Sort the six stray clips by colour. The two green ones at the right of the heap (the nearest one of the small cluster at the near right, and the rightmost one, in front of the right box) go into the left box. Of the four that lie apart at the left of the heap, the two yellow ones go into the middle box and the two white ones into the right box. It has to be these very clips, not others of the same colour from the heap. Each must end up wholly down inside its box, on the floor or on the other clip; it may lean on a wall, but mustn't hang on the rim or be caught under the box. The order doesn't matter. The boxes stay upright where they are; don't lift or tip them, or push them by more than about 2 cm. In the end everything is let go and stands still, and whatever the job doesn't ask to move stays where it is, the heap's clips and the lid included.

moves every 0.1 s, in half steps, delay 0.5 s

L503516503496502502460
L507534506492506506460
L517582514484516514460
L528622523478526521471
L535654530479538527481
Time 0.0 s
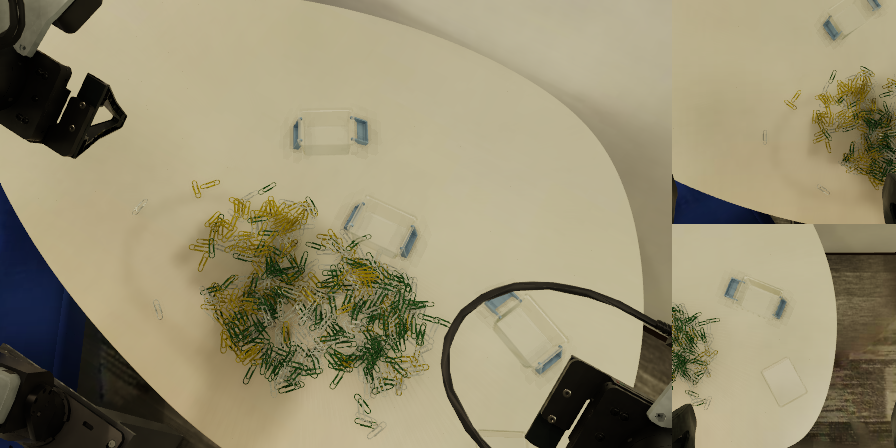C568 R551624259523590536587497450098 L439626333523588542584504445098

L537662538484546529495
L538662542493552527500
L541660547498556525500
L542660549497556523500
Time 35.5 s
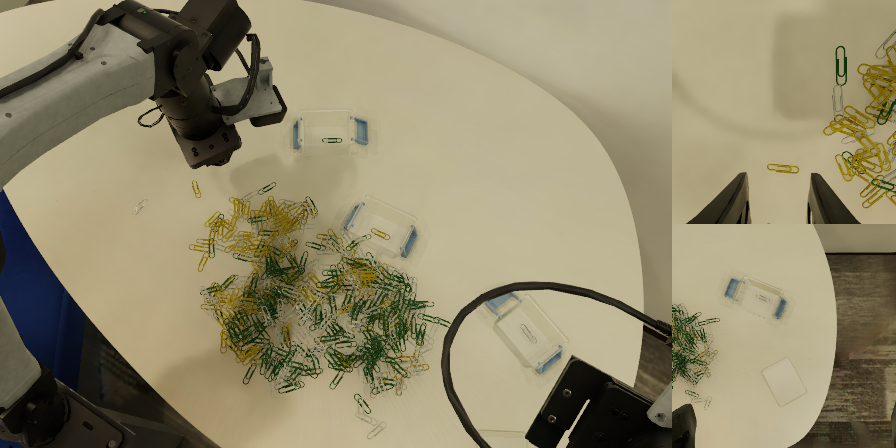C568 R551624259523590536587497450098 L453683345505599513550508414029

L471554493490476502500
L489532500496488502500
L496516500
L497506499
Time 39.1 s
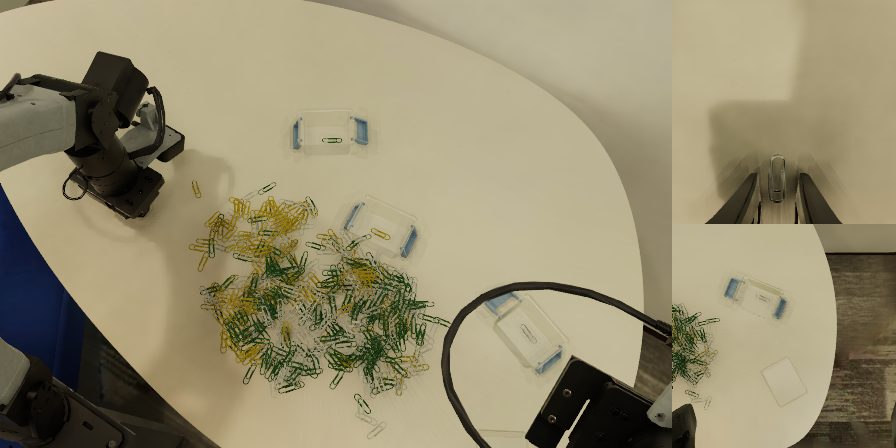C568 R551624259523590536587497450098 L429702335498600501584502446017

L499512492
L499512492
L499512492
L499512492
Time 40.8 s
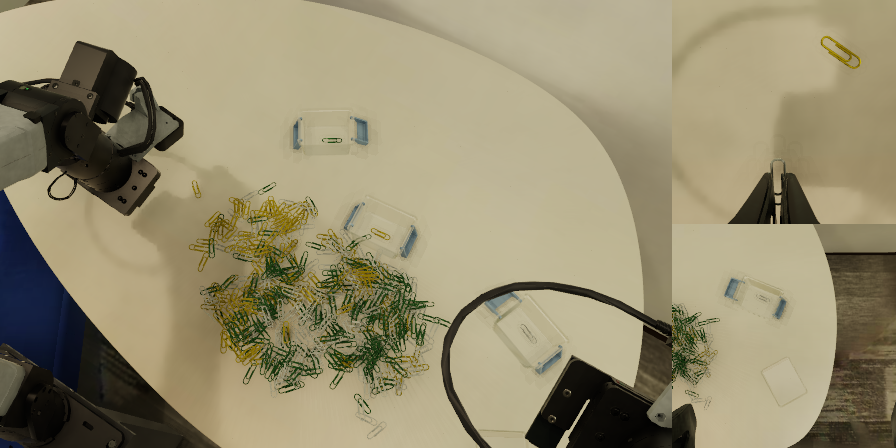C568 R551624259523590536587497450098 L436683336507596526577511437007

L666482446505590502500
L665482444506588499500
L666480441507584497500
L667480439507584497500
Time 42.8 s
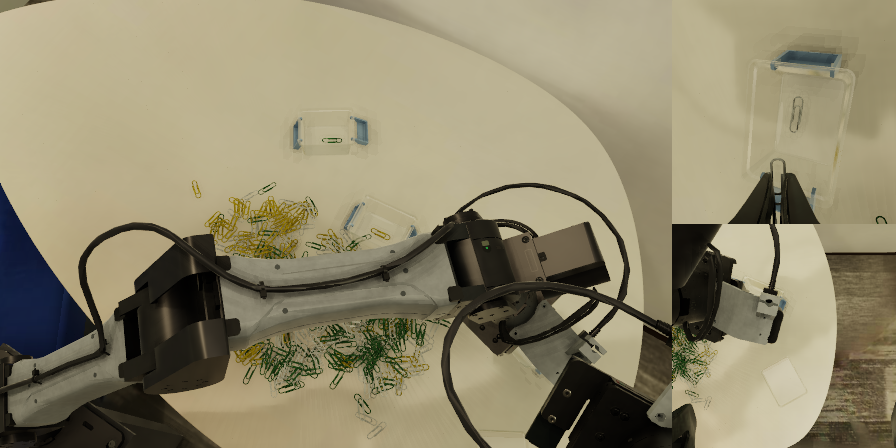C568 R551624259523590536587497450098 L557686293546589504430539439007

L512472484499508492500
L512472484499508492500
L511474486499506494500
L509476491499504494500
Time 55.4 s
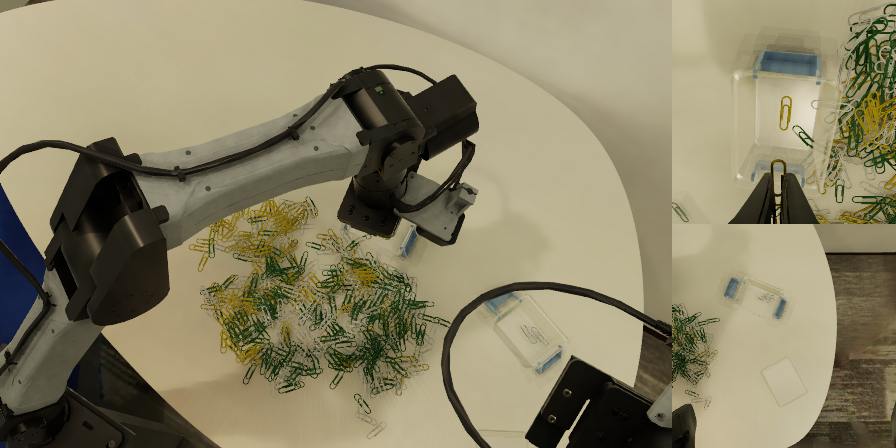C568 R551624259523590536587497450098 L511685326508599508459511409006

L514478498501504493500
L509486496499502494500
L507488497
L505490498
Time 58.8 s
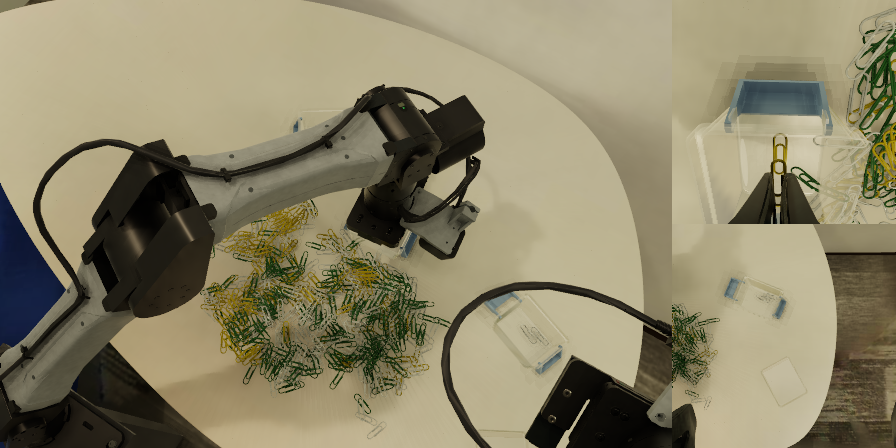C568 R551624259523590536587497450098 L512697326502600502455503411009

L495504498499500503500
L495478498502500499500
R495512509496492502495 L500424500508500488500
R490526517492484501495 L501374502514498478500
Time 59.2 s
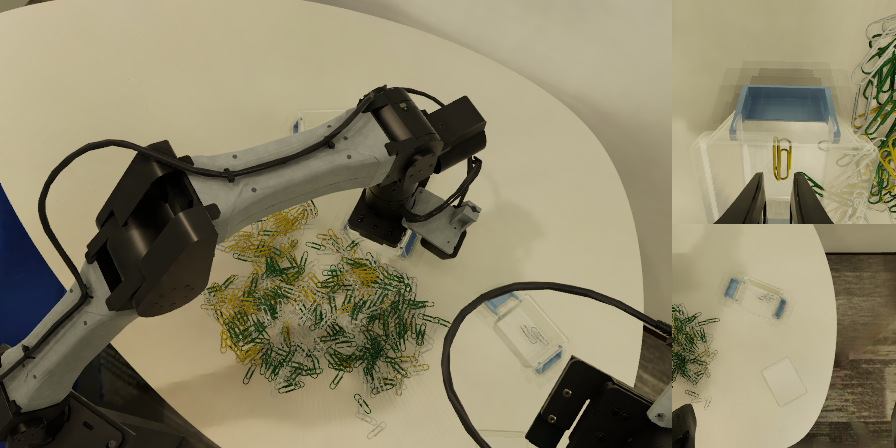C568 R551624259523590536587497450098 L513697326503600503455504411014

R479560540482462499495 L475342502515490474515
R468590560475440498495 L450330505515484474515
R465608573470420491495 L396366503509470485508
R468608576474412485495 L353410509500456496500
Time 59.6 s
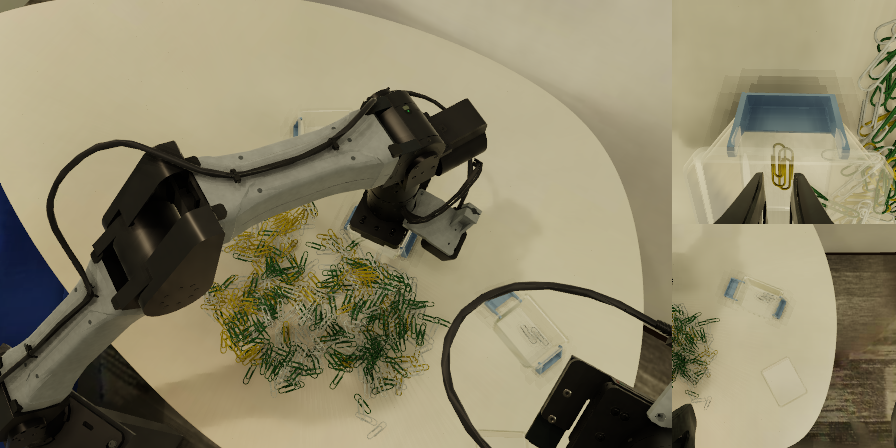C568 R551624259523590536587497450096 L513698326502600502454503411014

R471600577478404479495 L321444512495442502500
R472596576481402478495 L318452513496436500500
R474596575484400474495 L320450508500430496500
R474600570485398476495 L323448505503426492500
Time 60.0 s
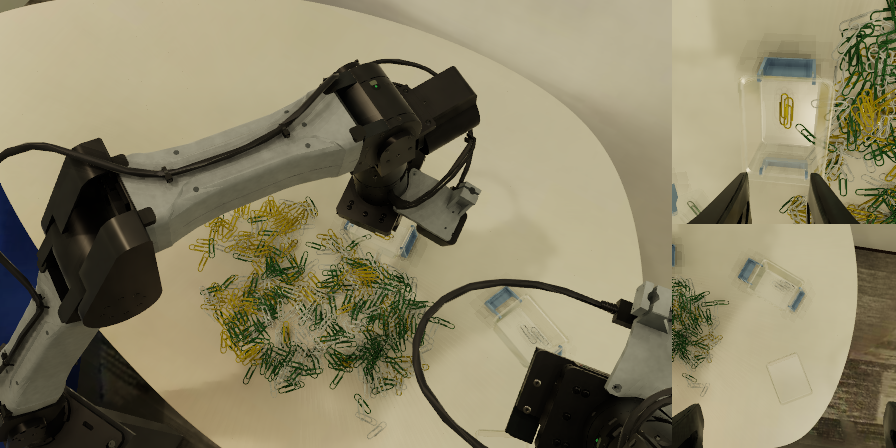C568 R546636266513595530596495473089 L508675325514599509458515410029

R472604569485398476495 L323448505506420489500
R473606571486398478495 L323452505510414487500
R472618569485398481495 L321458501511410486500
R470628566483398481495 L323460500515406485500
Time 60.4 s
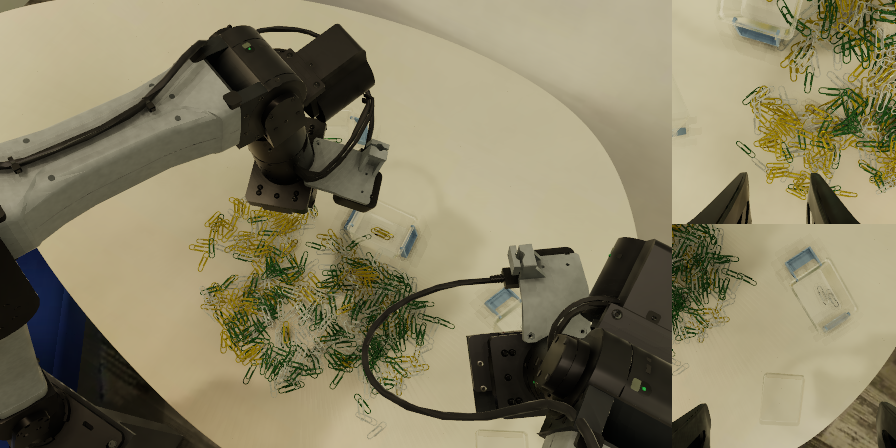C568 R541652276507597522597488522082 L478669327508599509487510401029

R479630547479414487495 L329464500518408486500
R486626528479428492495 L340466499518410487500
R496596511481452496495 L380476496514432492500
R497570499484470498495 L418484497511450495500
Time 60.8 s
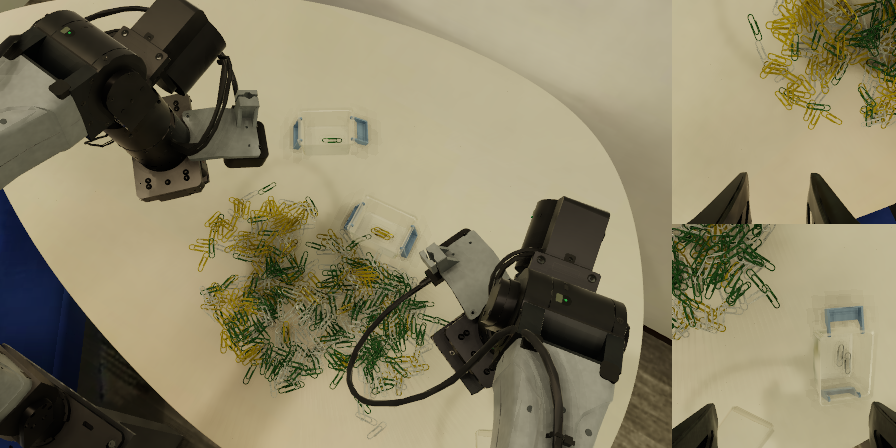C568 R537669287506598517573484567074 L449661328509598517530513406029

R495538494488482499495 L459494496505472498500
R493520494491490500495 L478500495504484498500
R492512492494492501495 L489498494504490498500
R491512491492494501495 L491498495504492498500
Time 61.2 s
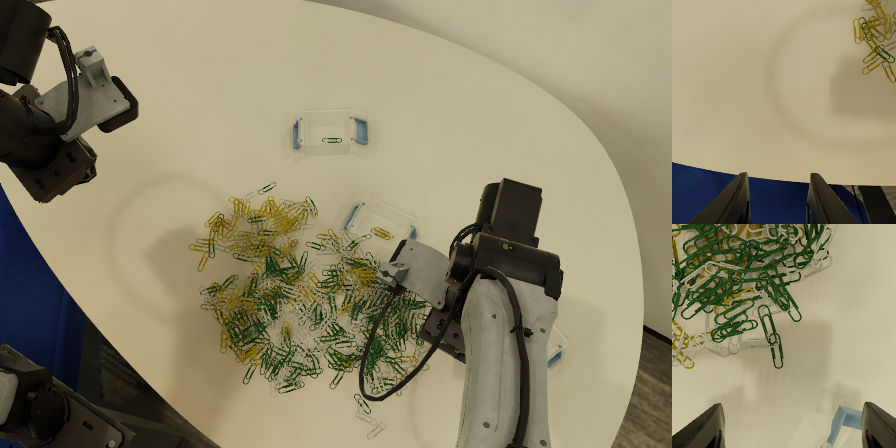C568 R535688294504599509543490590067 L422655329504596529571517432029

R491512491492494501495 L491498495504492498500
R491512489492496501495 L491498495504494498500
R491508491494496501495 L494498496504494500500
R494504492494498501495
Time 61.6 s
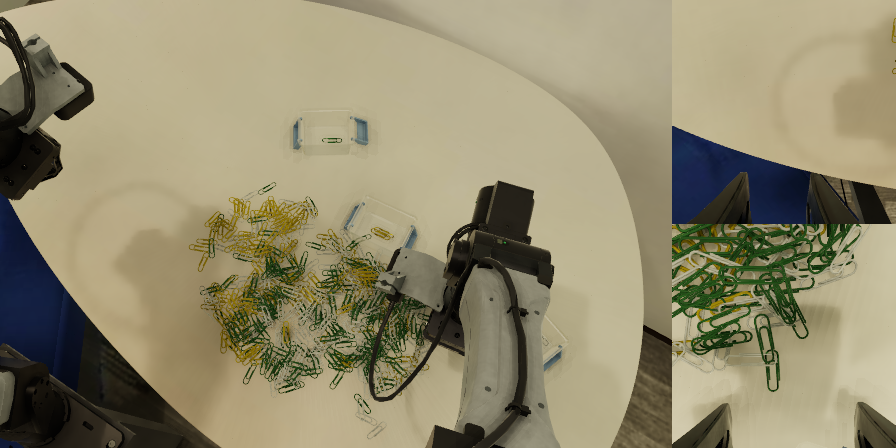C568 R536691295505600508538491592060 L418655329503595530577517438029

R497502493496500500495
R499502494496500502495 L500500504
R501498497500500500495 L500498504
R500498500500500500495 L500498504
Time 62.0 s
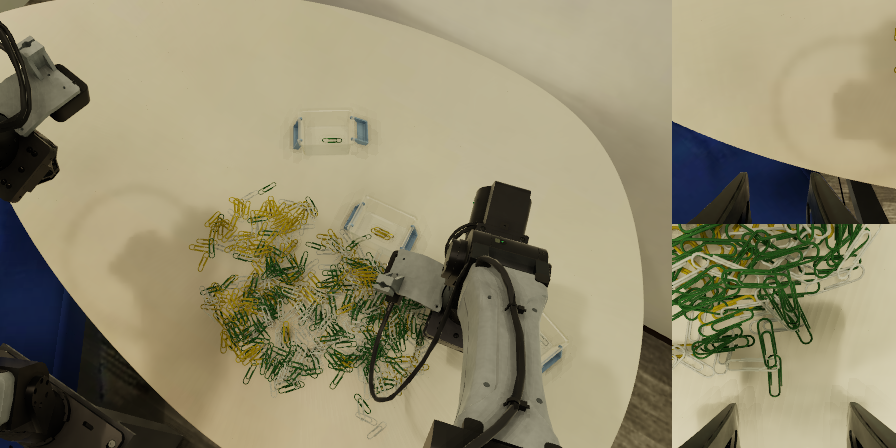C568 R535693295504600506536493593053 L417655328502595530578517440029

R501498502502500499495
R501498502502500499495
R501498502502500499495
R501498502502500499495
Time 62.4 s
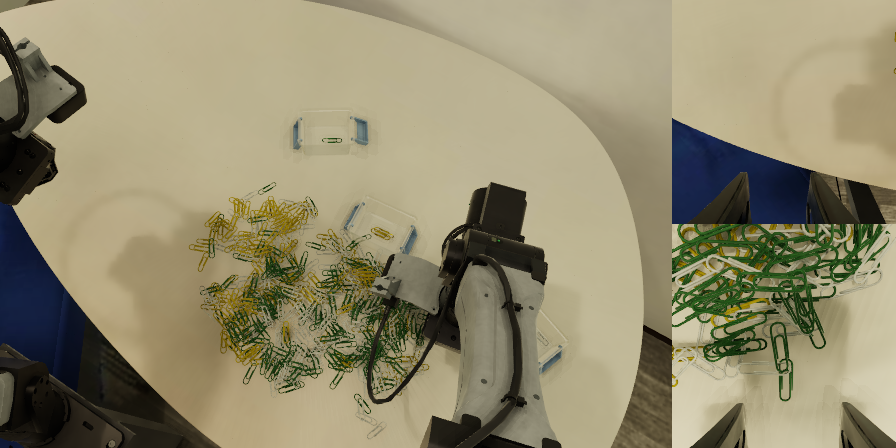C568 R535693293504600504536495593046 L417655328502595531579517441029

R501498502502500499495
R501498502502500499495
R501498502500500500495
hold
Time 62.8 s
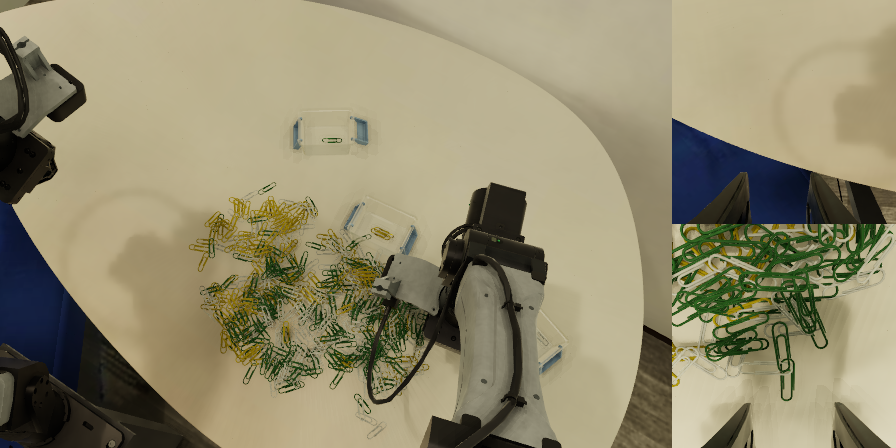C568 R535693293504600504536495593038 L417655328502595531579518442029

hold
hold
hold
R498506501498500501500
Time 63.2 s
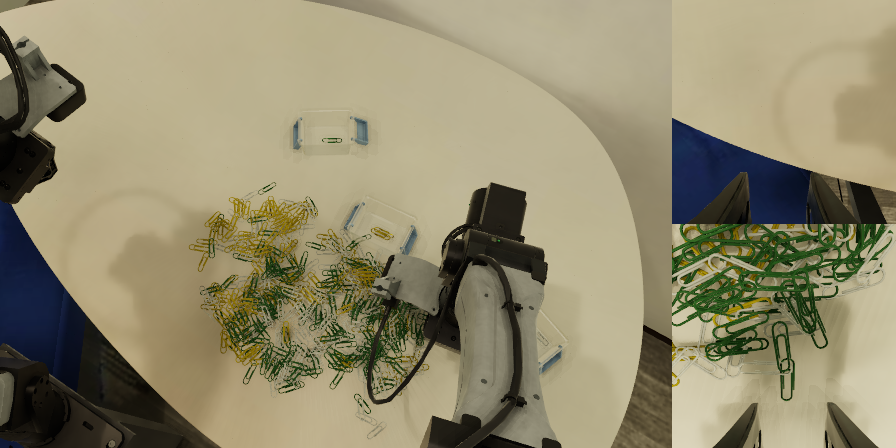C568 R535693293504600504536495593031 L417655329502595531579518442029

R496514500495500502500
R496522500493500503500
R495528498491500504500
R495528494491500504500
R496522495493500503500
R497518497493500503500
R497518497495500502500
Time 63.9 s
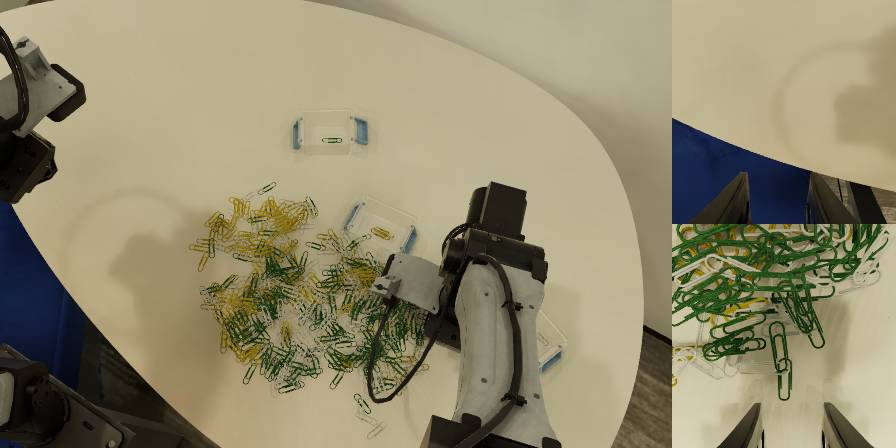C568 R535694294504600504536495593030 L417655329502595531579518442029

R493520490493500503495
R491524480491500504495
R492522482491500504495
R492520482491500504495
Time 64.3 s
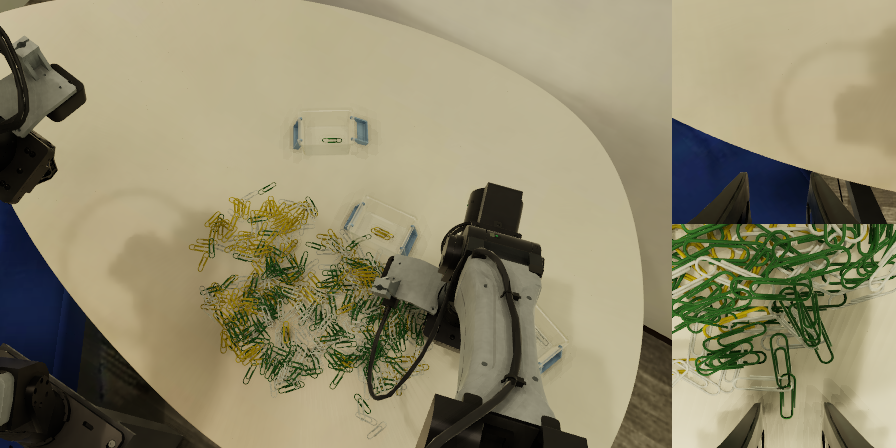C568 R535697294503600501536498593030 L417655329502595531579518442029

R492520482491500504495
R493518484493500503495
R493518484493500503495
R493518485493500503495
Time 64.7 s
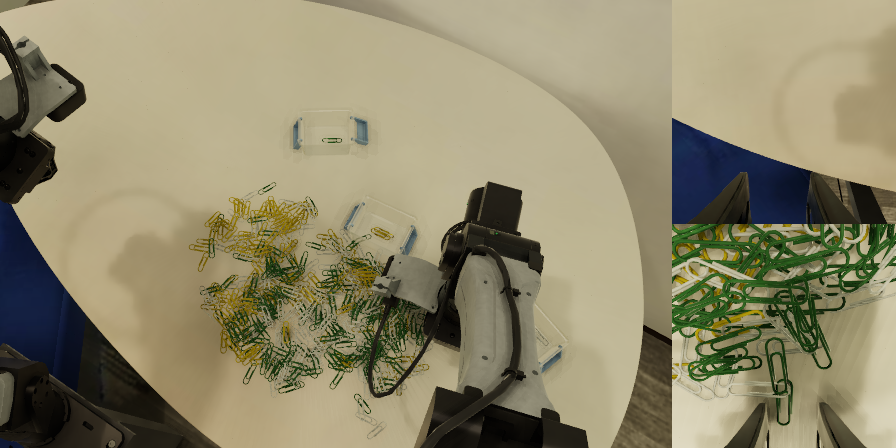C568 R535697294503600500536499593025 L417655329502595531579518442029

R493518485493500503495
R493518485493500503495
R492518486493500503495
R493518485493500503495
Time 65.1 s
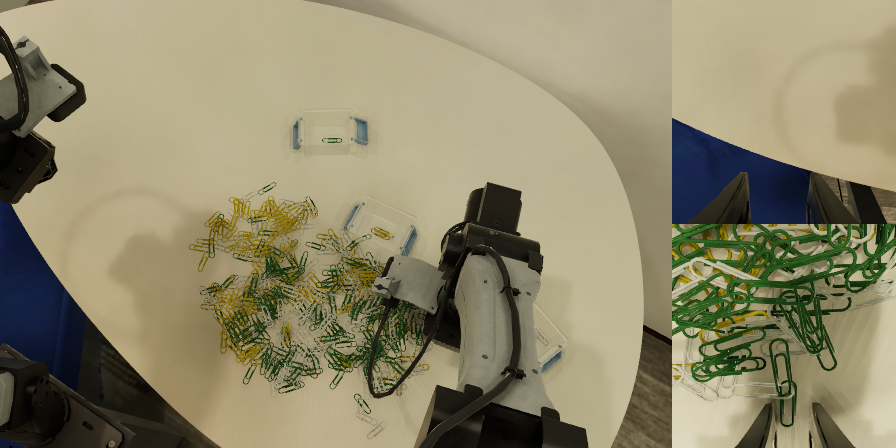C568 R535698294503600499536500593017 L417655329502595531579518442029

R493516485493500503500
R493518485493500503500
R493516485493500503500
R493516485493500503500
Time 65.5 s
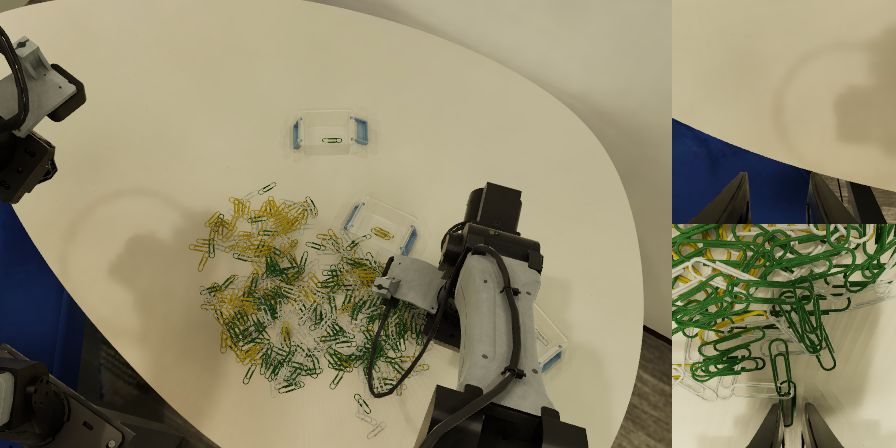C568 R535698294503600499536500593010 L417655329502595531579518442029

R493518485493500503500
R505496491500502500500
R517474499508506499500
R511426510522502495500
R503380523536500493500
R483342565551490491500
R467322602562484492500
R436364642556474497500
R416408666545468504500
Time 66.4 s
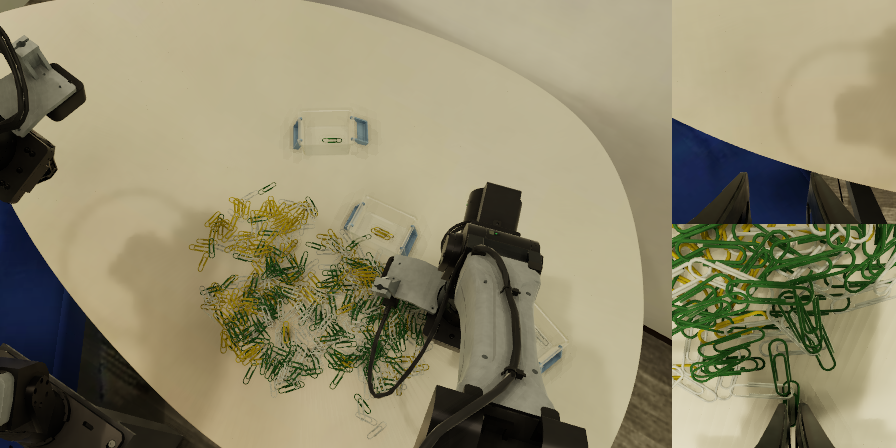C568 R534697293503600499536500593007 L417654329502595532579518442029

R408448677538466507500
R406478678533468510500
R409484674533472510500
R409472679539474509500
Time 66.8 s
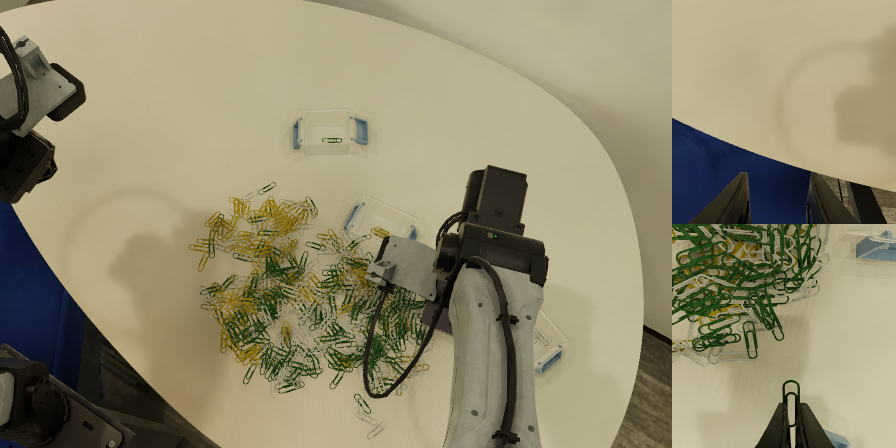C568 R530679303506598520529479593007 L417654329502595532579518442029

R414460672543476509500
R419456661545478508500
R435454634541482508500
R446454616538486507500
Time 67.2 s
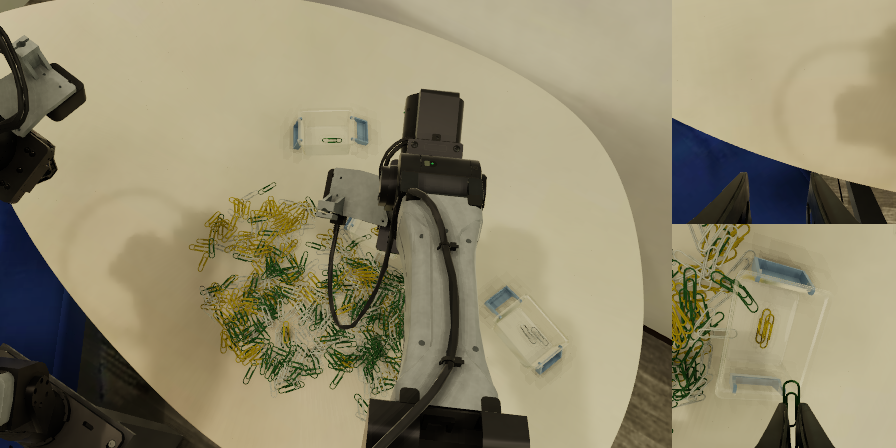C568 R515681329498595531513469594007 L417654329502595532579518442029

R463452584531492506500
R476448563528494505500
R486446541522496505500
R490444533521498504500
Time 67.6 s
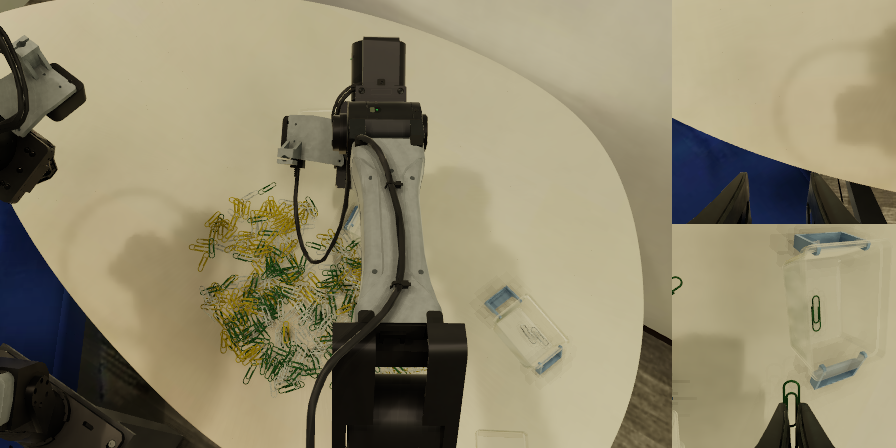C568 R502684352490589544503456590007 L417654329502595532579518442029

R494442531519498504500
R495444528519498503500
R495446528519498503500
R495448524517500503500
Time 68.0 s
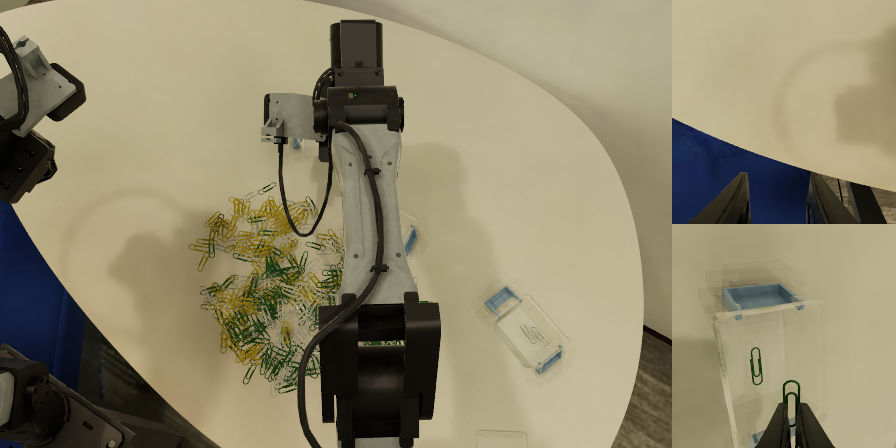C568 R498685360488586549500451587007 L417654329502595532579518442029

R496454521515500504500
R497462517512500503500
R499468512510500502500
R499474507507500501500
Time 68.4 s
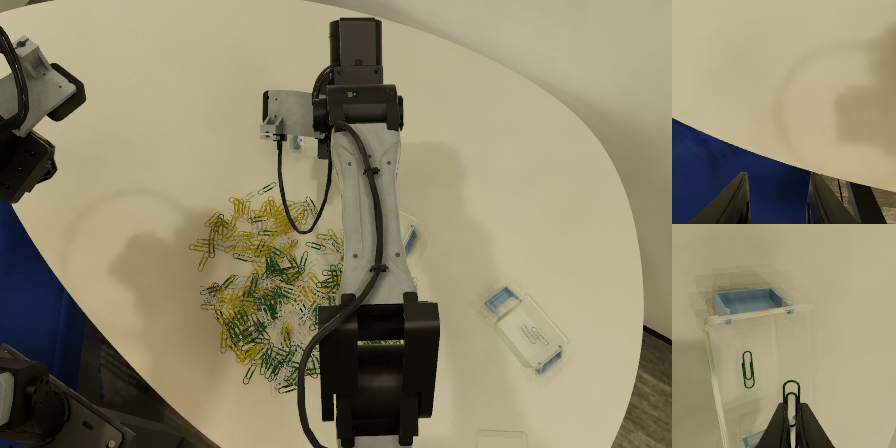C568 R498684361487585551500449586007 L417654329502595532579518442029

R502478504
R501480502
R503482501
R503482501
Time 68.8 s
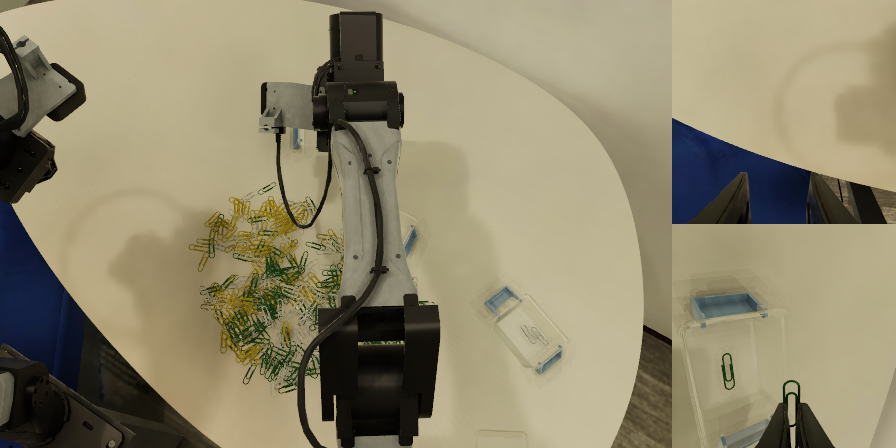C568 R497681363486583554500445584007 L417654329502595532579518442029

R503482501
R503484501
R502490499
hold
R502504499
R502510499
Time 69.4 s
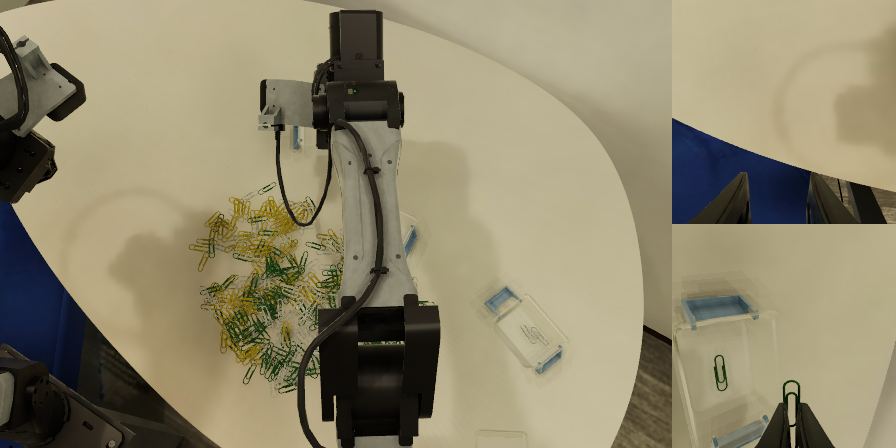C568 R497680364485582555500444583007 L417654329502595532579518442029

R502510499
R502510499
R502510499
R502510499
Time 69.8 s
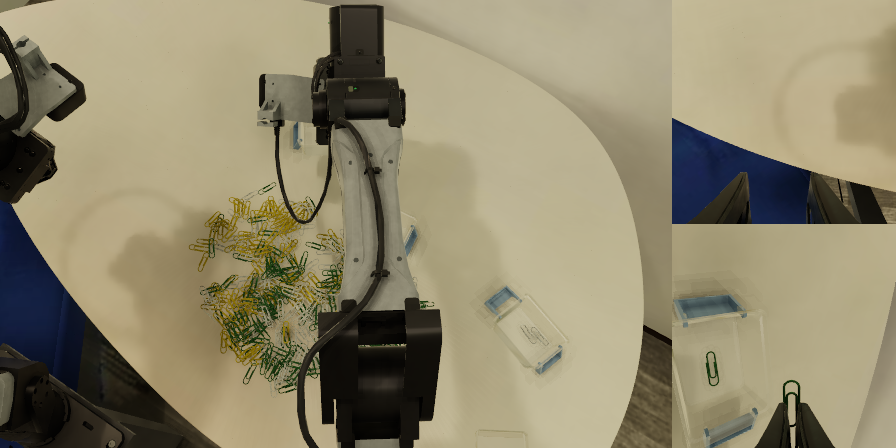C568 R497678364485581557500443582007 L417654329502595532579518442029

R501510497
R501510497
R497524497496500500500
R492538497493500499500
R489558496489500500500
R488582497485500500500
R488590497484500498500
R488592492484500498500
R488580488484500498500
R489566490487500499500
R490560491488500499509
R491556491488500499509
R490544493491500500505
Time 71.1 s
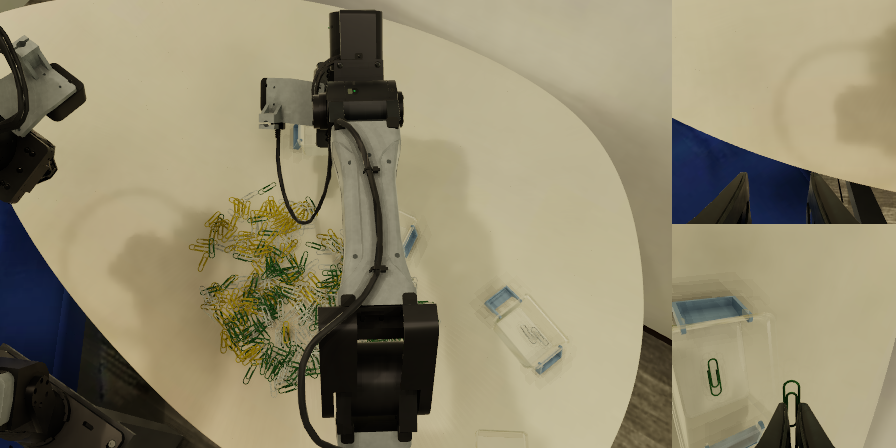C568 R497684365485583554500445584007 L417654329502595532579518442029

R490538493493500499500
R490538493493500499500
R490538493491500500500
R493518494496500500500
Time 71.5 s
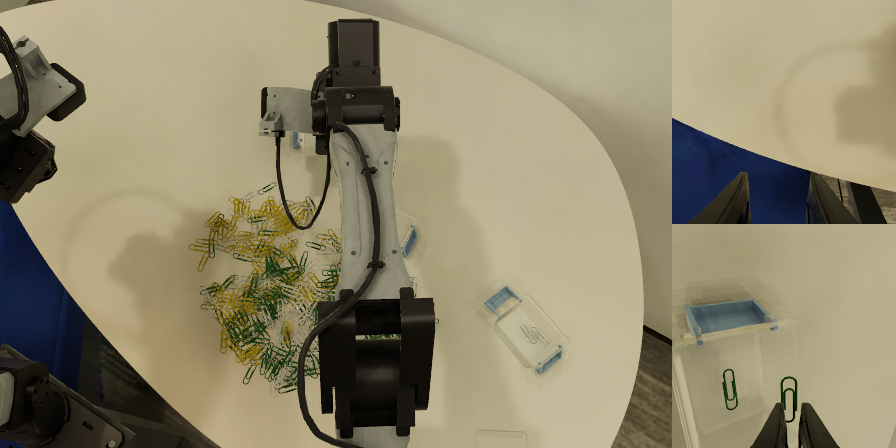C568 R497688364485584552500447585015 L417654329502595532579518442029

R496492495500500500500
R501426497512500497500
R503370501523502497500
R504332485529504491540
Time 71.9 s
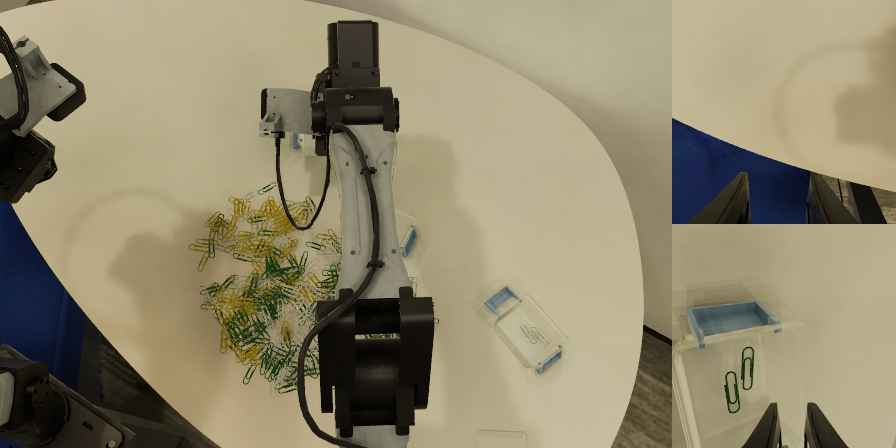C568 R496689364485584552500448585015 L417654329502595532579518442029

R505306472535504489540
R509328446531506486540
R513364435527506486540
R517408429519508485534
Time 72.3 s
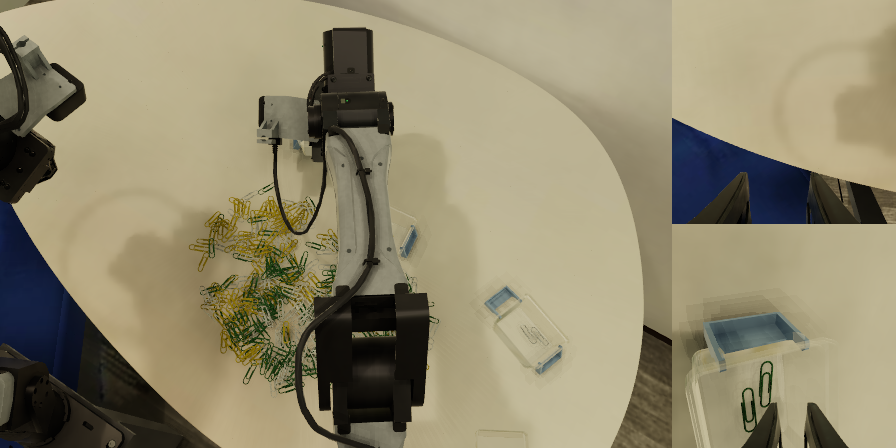C568 R495691363485586549500450587015 L417654329502595532579518442029

R519430430516508486514
R517442449515506489500
R514442463516504493500
R511446486517504495500
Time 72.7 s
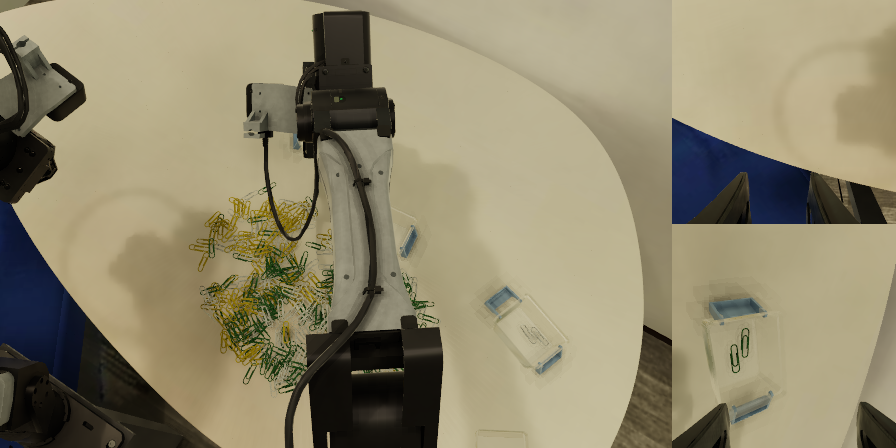C568 R495668354490580559498441581084 L417654329502595532579518442029

R508456494514502496500
R506460499512502497500
R505464498510502498500
R505464498510502498500
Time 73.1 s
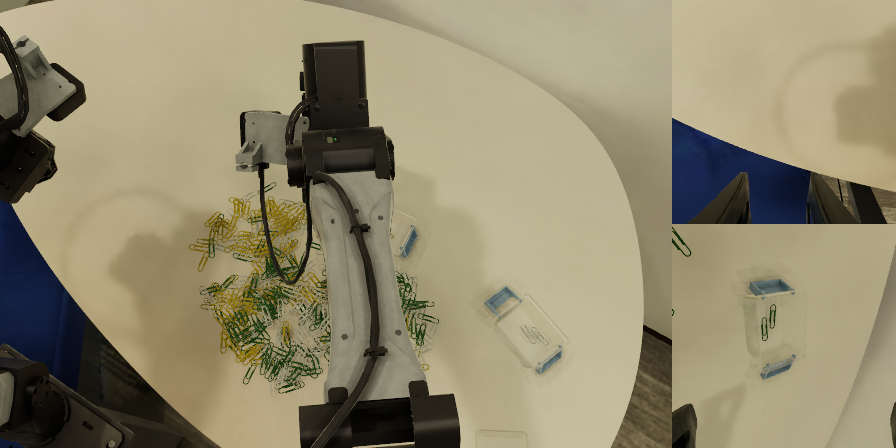C568 R496664344495580560497440580098 L417654329502595532579518442029

R505464498510502498500
R504466498510502498500
R502474499507500497500
R500488500
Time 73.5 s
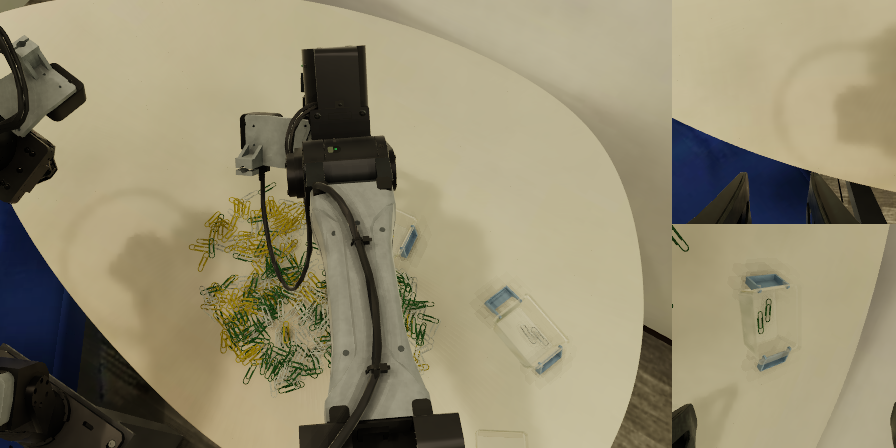C568 R497663343496579561497439579098 L417654329502595532579518442029

hold
R502508499
R502508499
R502508499
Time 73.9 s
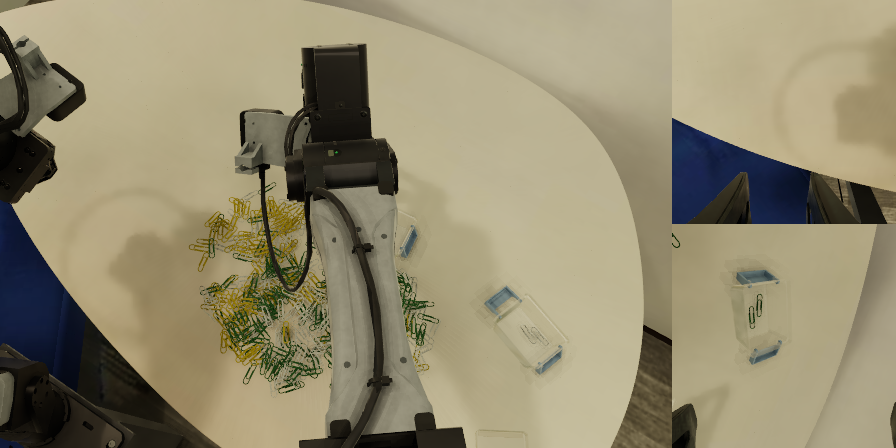C568 R497658343497576565498435576098 L417654329502595532579518442029

R500508500
R500508500
R500506500
R500506500
R500506500
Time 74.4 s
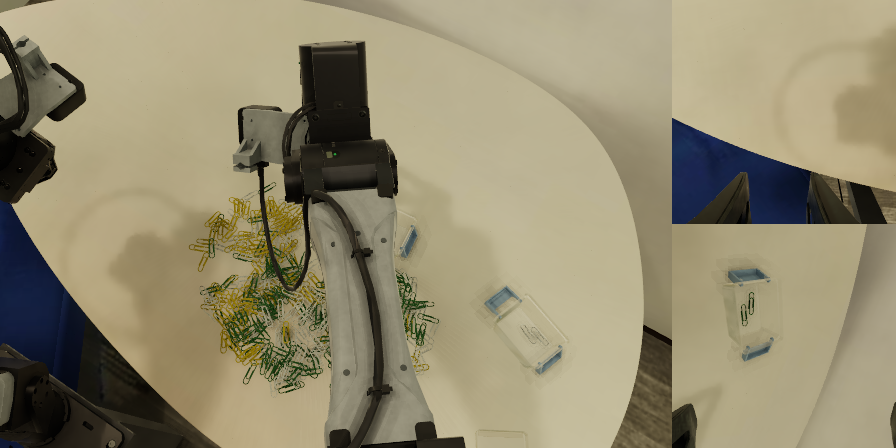C568 R497657343498576565497435576098 L417654329502595532579518442029

R500506500
R500506500
R502506499
R500506500
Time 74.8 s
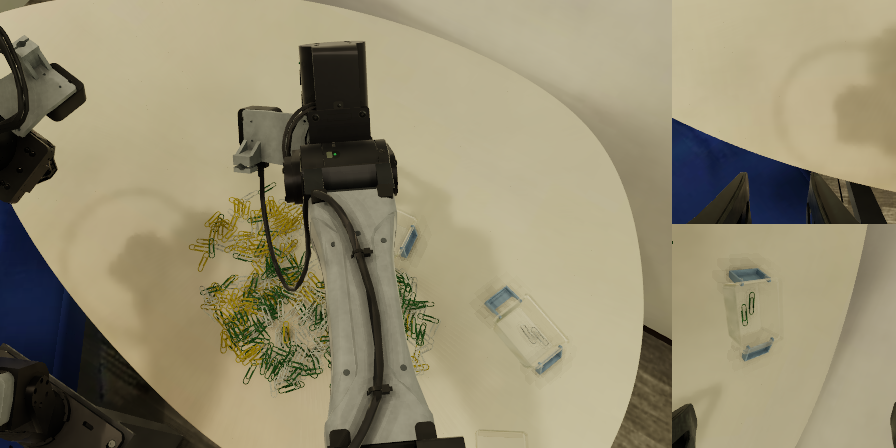C568 R497658343498576565496435576098 L417654329502595532579518442029

R500506500
R500506500
R500506500
R500504500
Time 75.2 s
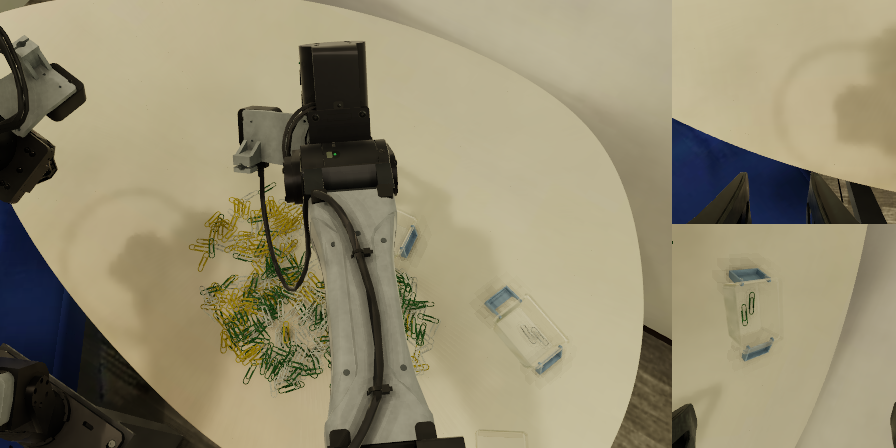C568 R497658343498576565496435576098 L417654329502595532579518442029

R500504500
R500504500
R500504500
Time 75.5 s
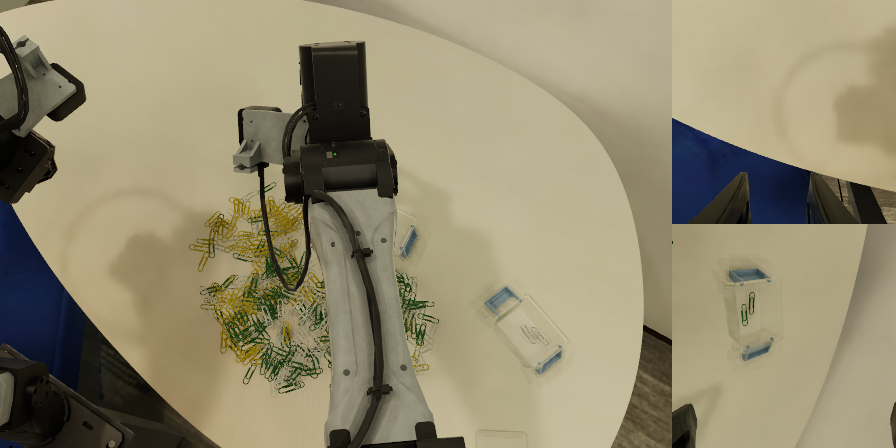C568 R497658343498576565496435576098 L417654329502595532579518442029

done
